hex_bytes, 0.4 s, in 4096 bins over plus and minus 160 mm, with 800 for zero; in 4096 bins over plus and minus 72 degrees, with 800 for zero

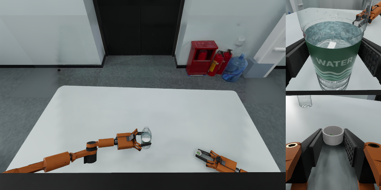R 348 875 286, -80 25 55, 57 0 82, 30. L 33 796 350, 93 28 22, 23 -1 -97, 62. Base. Camera 889, 0 75 66, 100 0 0

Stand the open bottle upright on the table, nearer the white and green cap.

7F17F97FA7FE7FA8024557E180B7FD8017FB7FE000800800800
